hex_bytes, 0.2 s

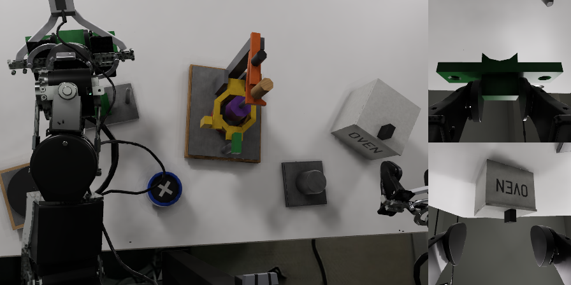R 503 566 70, 11 57 81, -99 1 13, 84. L -80 590 262, -15 73 67, -98 -2 -20, 40. Camera 707, 24 95 18, 97 -25 0

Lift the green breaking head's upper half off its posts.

8008008008008008000008CB8409C08137B4814BA5
